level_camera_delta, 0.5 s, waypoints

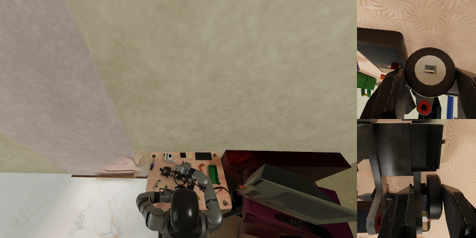R 79 1108 359, 1 100 -1, 36 0 93, 23. L 56 1112 273, 33 78 52, -92 15 36, 43. Camera 1145, 2 77 64, 100 -2 0

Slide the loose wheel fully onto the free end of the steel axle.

R499499501500500501477 L504500507501500501457
